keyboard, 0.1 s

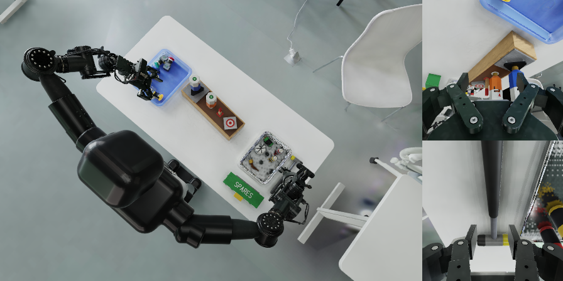R 396 1260 67, 26 91 33, -77 0 64, 42. L -235 1109 439, 57 81 -9, 17 0 99, 78. Camera 1316, 0 98 18, 100 0 0

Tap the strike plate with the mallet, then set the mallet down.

R> d1 f4 w1 x1
